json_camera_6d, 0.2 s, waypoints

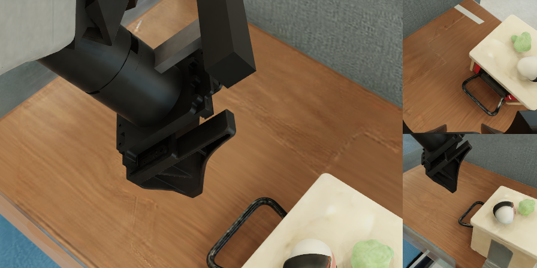R -13 29 583, 64 45 63, 8 77 -63, 50. Camera 593, 0 -61 -79
{"arm": {"position": [-0.013, 0.029, 0.583], "rotation": [0.764, -0.453, -0.459, 0.078, 0.772, -0.631], "gripper": 0.050}}

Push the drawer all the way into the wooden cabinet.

{"arm": {"position": [-0.014, 0.026, 0.582], "rotation": [0.769, -0.441, -0.462, 0.076, 0.782, -0.619], "gripper": 0.050}}
